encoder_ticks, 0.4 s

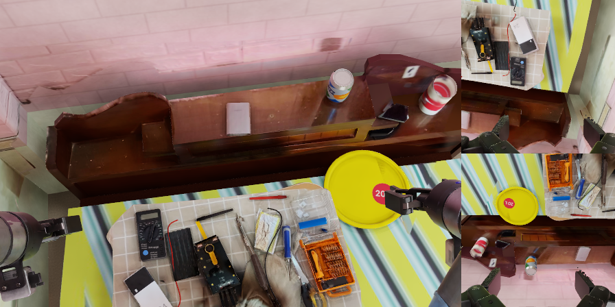R joints 56 -127 121 -108 -74 -32, 385 -317 443, 46 2 -89, -4 100 0, 87. L joints 70 -122 119 -102 -88 -29, 363 327 405, 24 -4 -97, -16 98 -8, 88. Camera 168 21 1267, 35 -3 -94, -7 -100 0
2686,599,3429,823,1201,1679,87,2841,665,3403,884,1052,1715,88

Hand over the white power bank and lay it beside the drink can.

2818,648,3531,652,1168,1755,87,2858,806,3474,831,953,1612,88
